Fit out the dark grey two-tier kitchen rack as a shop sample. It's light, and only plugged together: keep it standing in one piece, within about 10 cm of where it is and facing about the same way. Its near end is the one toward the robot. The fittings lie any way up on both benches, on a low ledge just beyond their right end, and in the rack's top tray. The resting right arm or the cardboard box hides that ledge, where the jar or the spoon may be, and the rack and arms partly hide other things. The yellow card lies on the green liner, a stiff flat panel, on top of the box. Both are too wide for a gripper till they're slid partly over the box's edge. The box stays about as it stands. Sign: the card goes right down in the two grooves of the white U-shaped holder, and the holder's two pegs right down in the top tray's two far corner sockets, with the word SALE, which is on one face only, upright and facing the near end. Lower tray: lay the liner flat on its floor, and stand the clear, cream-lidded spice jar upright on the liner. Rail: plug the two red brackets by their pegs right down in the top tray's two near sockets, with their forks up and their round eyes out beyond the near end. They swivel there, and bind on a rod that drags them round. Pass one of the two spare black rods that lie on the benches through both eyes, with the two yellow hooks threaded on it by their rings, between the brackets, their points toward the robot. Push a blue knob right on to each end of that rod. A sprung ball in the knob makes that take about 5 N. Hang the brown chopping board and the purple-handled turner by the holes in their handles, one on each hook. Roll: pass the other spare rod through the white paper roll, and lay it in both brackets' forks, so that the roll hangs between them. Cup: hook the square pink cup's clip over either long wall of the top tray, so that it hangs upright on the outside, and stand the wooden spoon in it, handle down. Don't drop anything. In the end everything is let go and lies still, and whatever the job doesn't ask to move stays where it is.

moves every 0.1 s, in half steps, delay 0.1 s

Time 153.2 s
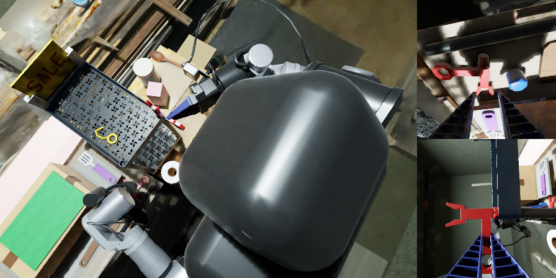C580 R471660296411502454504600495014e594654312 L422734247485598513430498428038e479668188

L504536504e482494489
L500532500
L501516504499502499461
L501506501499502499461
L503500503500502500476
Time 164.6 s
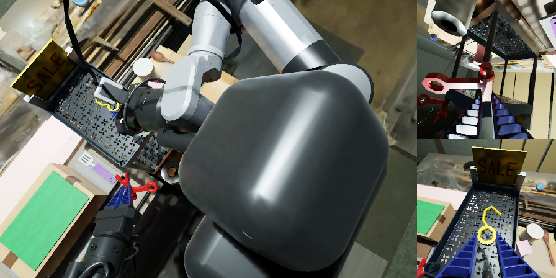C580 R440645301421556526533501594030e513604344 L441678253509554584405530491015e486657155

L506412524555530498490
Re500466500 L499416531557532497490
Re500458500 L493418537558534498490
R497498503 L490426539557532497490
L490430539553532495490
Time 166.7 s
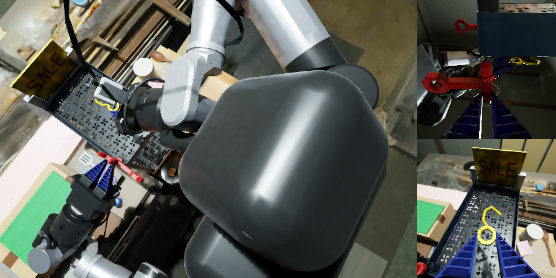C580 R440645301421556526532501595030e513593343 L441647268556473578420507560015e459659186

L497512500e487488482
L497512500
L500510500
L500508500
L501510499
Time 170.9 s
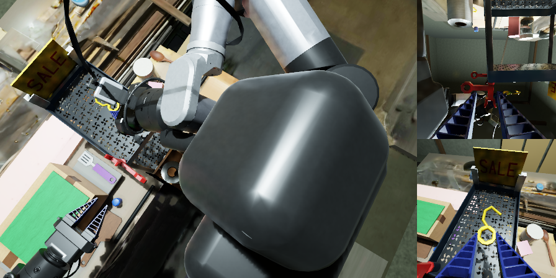C580 R440645301421556526532501595030e513593343 L428674240555531577418506557034e446635165

L487602441459504532500
L485604443458502531500
L485604443458502531500
L488602443459502529500
L488602443461502531500
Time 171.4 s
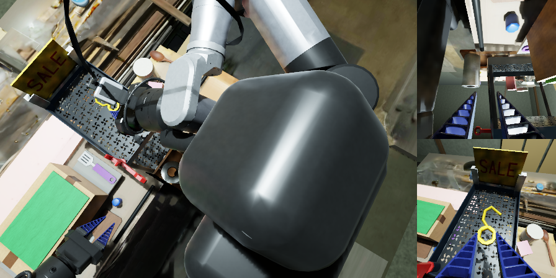C580 R440645301421556526532501595030e513593343 L423701224540573555417503556034e447629157

L489596447463502528500
L494588452465502524500
L495572462472502520500
L497558470478502517500
L497540479484500512500
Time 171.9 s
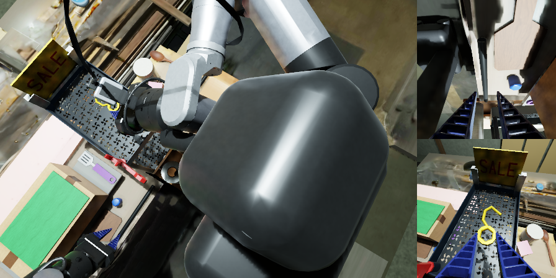C580 R440645301421556526532501595030e513593343 L419724211520594529417501556034e448627154

L501526486490502507500
L500514494
L503504503
L501500504
hold
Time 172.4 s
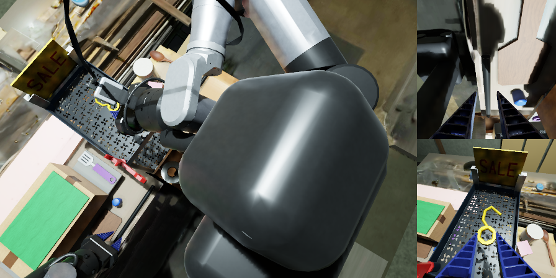C580 R440645301421556526532501595030e513593343 L419729208516596522418501557034e449628155

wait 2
L500504503
L500510503
L500510500
L500510500
L500510500499498501500
L500510500
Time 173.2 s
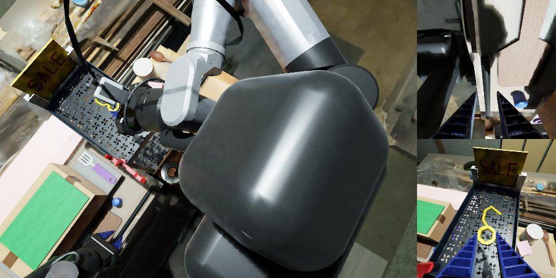C580 R440645301421556526532501595030e513593343 L419731209516596522417500556034e449629155

L503510500
L503512500
L501510499
L501510499
L500512497
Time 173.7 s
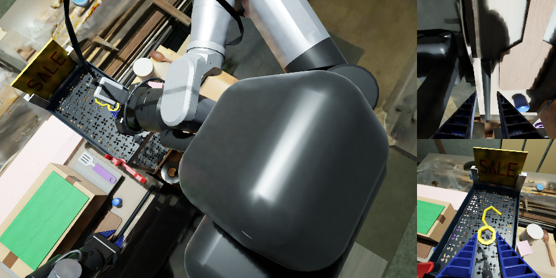C580 R440645301421556526532501595030e513593343 L419733209515596522417500556034e449631156

L501510499
L500510500
L500512500
L500510500
L499508499
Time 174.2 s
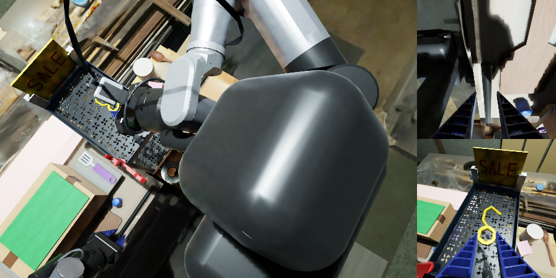C580 R440645301421556526532501595030e513593343 L419736209515596522417500556034e449633157

L500510500
L500512500
L501512501
L499510501
L500510500
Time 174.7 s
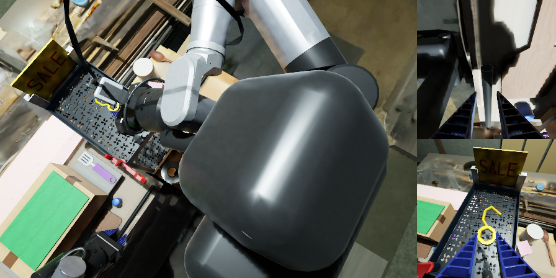C580 R440645301421556526532501595030e513593343 L420738209515596522417500556034e449634158

L499510499
L499510499
L499508499
L499508499
L499510499
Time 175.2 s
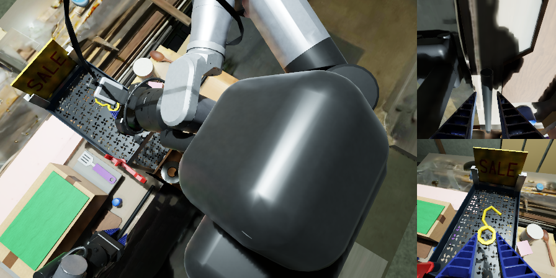C580 R440645301421556526532501595030e513593343 L419740209515596522417500556034e450636159

L500510500
L500510500
L500500500
hold
L501500499
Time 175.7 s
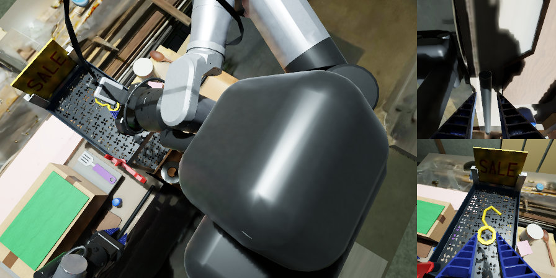C580 R440645301421556526532501595030e513593343 L419741210515596522417500556034e450636160

hold
L500498497
L500498497
L500498497500500500465
L500500497500500500465
L500500497500500500480
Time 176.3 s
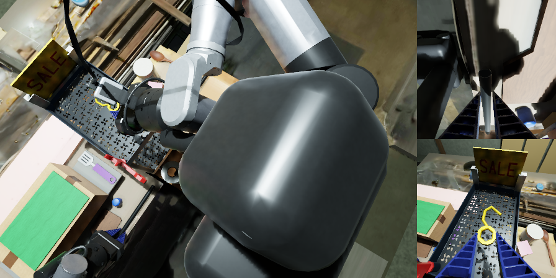C580 R440645301421556526532501595030e513593343 L419741210515596522417500556017e450636159

L500500497500500500486
L500500497500500500486
L500500497500500500486
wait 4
R501502507492510500490 L499478499
R499502514480518499490 L499454499
R502502523466530499490 L490430504500500503490
R504502531456542497490 L487416509503500506490
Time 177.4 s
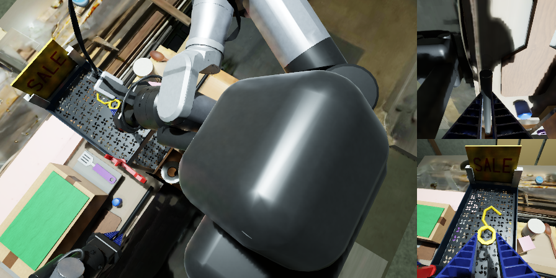C580 R441645303424559528541511590030e514593344 L419735209515596522417500556014e449631156

R510502532445552493490 L467398523505498514490
R513498532438560492490 L453388532503498521490
R516494526437562490490e525496515 L445378540505498526490
R519492523437562487490e526494517 L442372543506498527490
R520488519438562486490 L440370541506498527490e499444487
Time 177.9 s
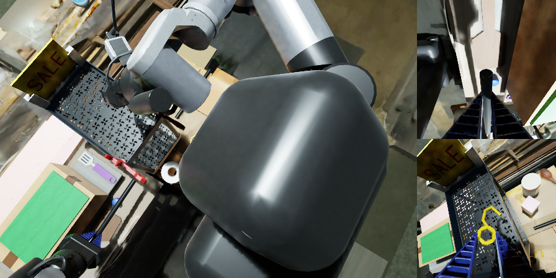C580 R445646310445580525580542543030e520595348 L408707215499597525416486553014e448615150

R522488515437562485490 L442370543506498527490e499452493
R525486512437562482490 L444372546507500529490
R525484512437562482490 L444370551509502527490
R526482511437560482490 L452374563513508526490
R528484510436560480490 L457378572516512526490
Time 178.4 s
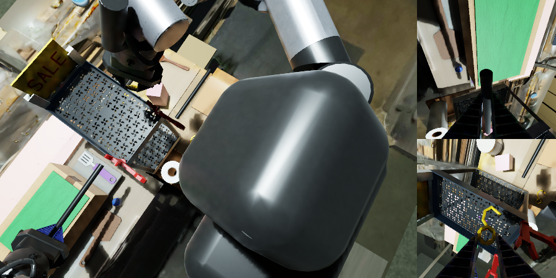C580 R453643312467594498590531470030e528596353 L393675226476592531422463551014e446603149

R527482508436560480490 L477398587520522522490
R527482508439560480490 L490416599525530518490
R524484508446552482490 L508436609529534514490e482546525
R521488508450546484490 L519444615532536514490e480556532
R511490503459538488490 L535450618532534514490
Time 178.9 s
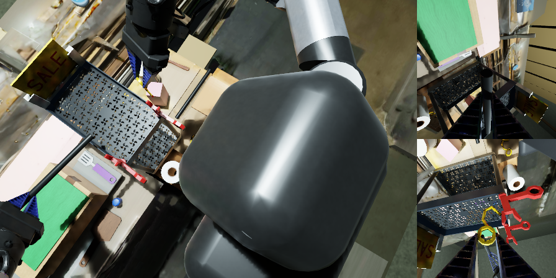C580 R460638313473588461563485424030e541600357 L391653250471578556445439557014e443606154

R504492502469530490490 L541448615532532514490
R486496491482514495490 L549454610529530517490
R471500486493506498490 L551458600528524515490
R475500485 L548468581522520512490
R488500492 L540472567518516511490
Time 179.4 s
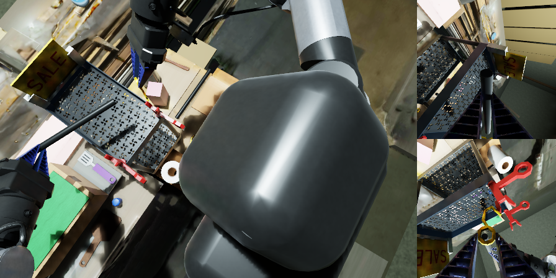C580 R458637311470581450547467418030e544602358 L401642277480557580468419550014e440617162

R494500497 L528480548512510508490e496532525
L523486533510508505490e499526520
L509492516506504503490
L503498506
hold
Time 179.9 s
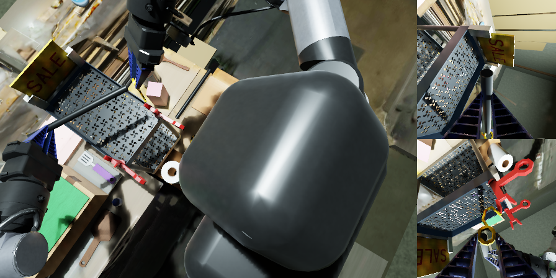C580 R457637311470581450547467418030e542602357 L407638286483549586476414544014e439623166

hold
hold
R489506500499496501490
R477512499497492503490
R484510501
R496504501
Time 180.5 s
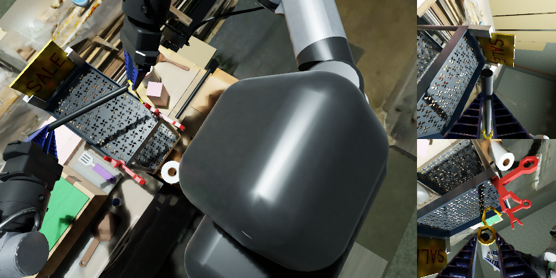C580 R454638310471580448550466420030e540604357 L407638287483549586476414544014e439623167

hold
hold
R496500498
R493500495501502499490
R492500494
R493500495
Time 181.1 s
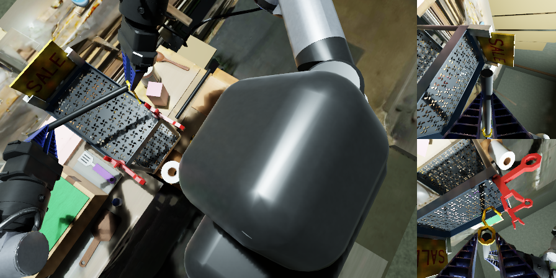C580 R453639310471580448549466420030e538604356 L407638287483549586476414544014e439623167

R493500495
R493498495
R490498495
R489500494
R490500495
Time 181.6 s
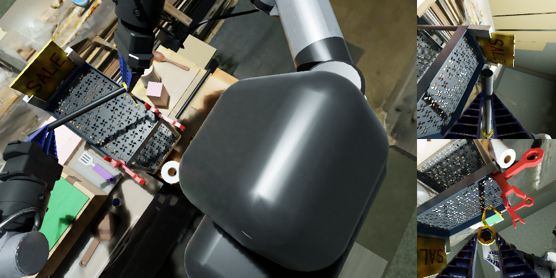C580 R451639309471581448549466420030e536604356 L407638287483549586476414544014e439623167

R492498494
R492498494
R490500495
R494500497
hold
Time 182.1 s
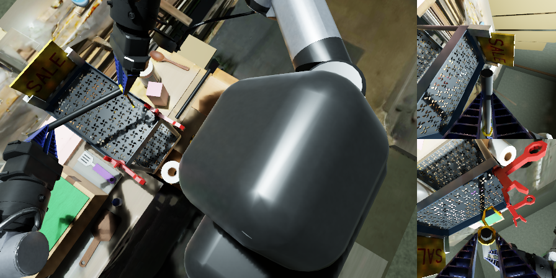C580 R449638308471581448549466420030e533604355 L407638287483549586476414544014e439623167

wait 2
R482500489
R464498482
R447498470
R438498465
R432498462
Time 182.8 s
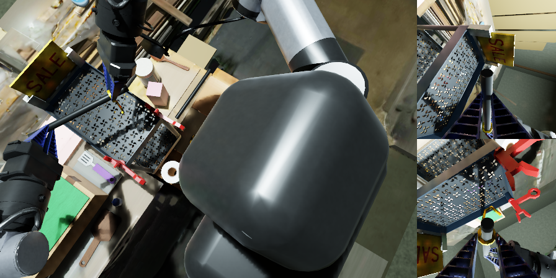C580 R441638303471581448549466420030e526604351 L407638287483549586476414544014e439623167

R431496463
R432496462
R432498462
R436498466
R440498468
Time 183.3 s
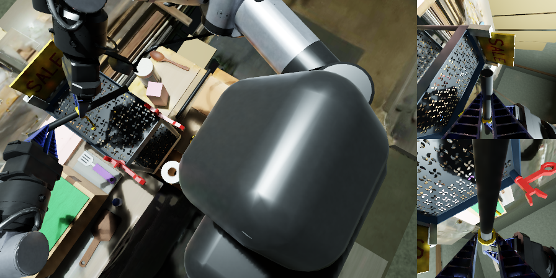C580 R423638293471581448549466420030e510602341 L407638287483549586476414544014e439623167

R454498477
R468498483
R485500492
R496500498
hold
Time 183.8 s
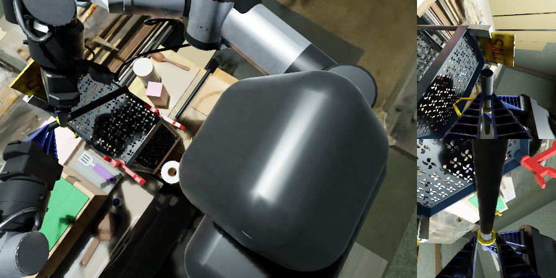C580 R414637288471580448549466420030e501600332 L407638287483549586476414544014e439623167

hold
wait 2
R500500500500500500516
R500500500500500500516
R500500500500500500514
hold
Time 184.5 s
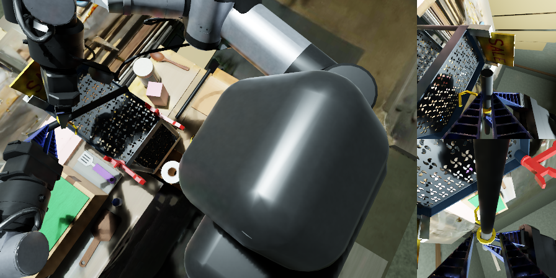C580 R414637288471581448549466420044e501600332 L407638287483549586476414544014e439623167

hold
hold
hold
R502482509
R503462519
